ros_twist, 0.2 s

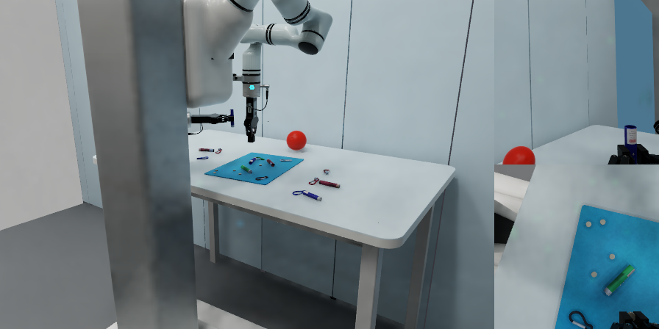R 219 -37 122, -1 1 -100, 95 32 0, 8. L 263 81 173, 62 -78 0, -78 -62 0, 12. Camera -765 -737 390, 78 57 -28, 59 -81 -1

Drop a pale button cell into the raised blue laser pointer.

right_twist: {linear: {x: 0.113, y: 0.108, z: 0.199}, angular: {x: 0.00, y: 0.00, z: 0.00}}
right_gripper: {position: 0.000}
left_twist: {linear: {x: 0.000, y: 0.000, z: 0.000}, angular: {x: 0.00, y: 0.00, z: 0.00}}
left_gripper: {position: 0.000}
